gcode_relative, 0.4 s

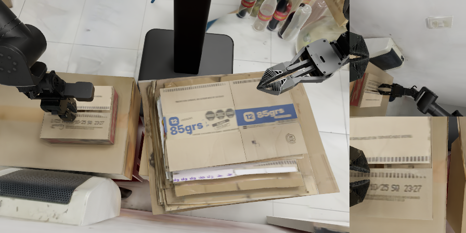R 348 -368 118, -1 0 -100, 100 9 -2, 14. L 327 183 406, 44 -87 -24, -89 -45 1, 0. Camera 605 10 944, -32 -3 -95, -10 99 0

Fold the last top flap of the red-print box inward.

T1 G91 G1 X-10.2 Y-23.1 Z72.9 A0.0 B-0.1 C0.0 S13.9
